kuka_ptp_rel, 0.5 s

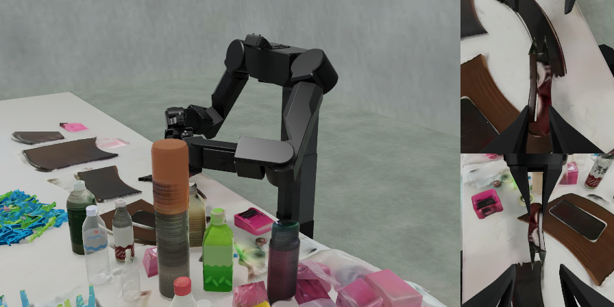R joints -12 30 18 -110 -54 42 66, 451 -98 180, 23 75 -63, 95 -30 -1, 49. L joints 50 -27 -64 85 59 -56 -56, 484 11 149, -18 -59 -79, -96 27 2, 21. Torso joints 60. Base. Camera 1199 1432 800, -50 -80 -34, -85 53 0

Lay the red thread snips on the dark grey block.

R: PTP_REL {A1 -0.87, A2 -0.12, A3 0.71, A4 1.08, A5 -0.01, A6 0.48, A7 -0.03}
R: GRIP(47.8)
L: PTP_REL {A1 0.57, A2 0.36, A3 -0.29, A4 -1.00, A5 0.48, A6 -1.04, A7 0.19}
L: GRIP(10.6)
